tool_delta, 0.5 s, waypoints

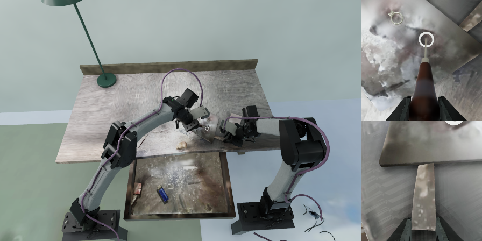R 226 865 487, -50 84 21, 36 -1 93, 20. L 68 803 529, 45 87 20, 37 2 -93, 21. Camera 884, 0 82 57, 100 0 0

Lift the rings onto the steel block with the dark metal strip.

R499500502500500500480 L501500498501502500479
